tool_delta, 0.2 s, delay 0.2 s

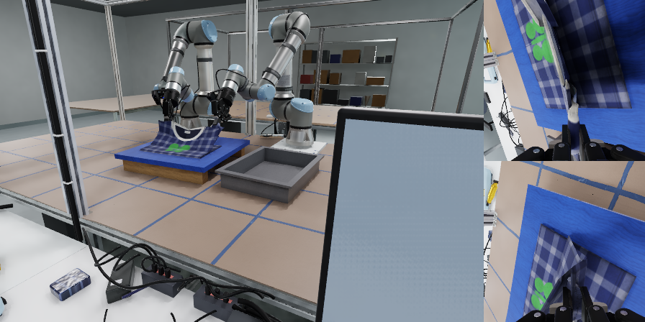R -355 243 1293, -6 74 -67, 3 67 74, 12. L -111 228 1205, -26 71 -65, 51 68 54, 12. Camera 411, 0 31 95, 100 0 0

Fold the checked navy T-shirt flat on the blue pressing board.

R497516507508502498488 L505519507508498500488
